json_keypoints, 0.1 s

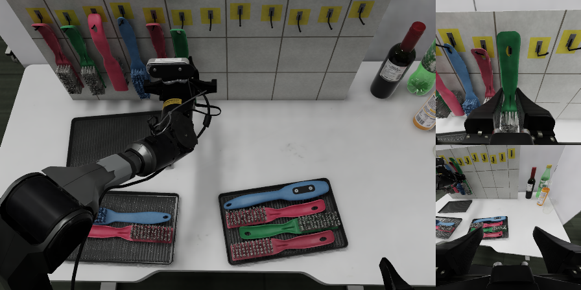R 102 -283 259, 86 16 -48, 13 -99 -10, 99. L 507 108 232, 98 2 -20, 2 -100 -1, 23. Camera -6 -2 853, 46 4 -89, 3 -100 -3
{"right": {"points": [-1.6, -302.8, 315.6, 94.4, -224.5, 264.5, 109.8, -342.3, 252.5]}, "left": {"points": [389.5, 105.7, 255.9, 507.4, 86.6, 231.6, 506.6, 129.8, 232.1]}}

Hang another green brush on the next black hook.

{"right": {"points": [-1.5, -302.9, 315.7, 94.5, -224.6, 264.6, 110.0, -342.4, 252.7]}, "left": {"points": [394.5, 104.1, 249.2, 512.3, 97.6, 224.9, 511.7, 117.6, 225.3]}}
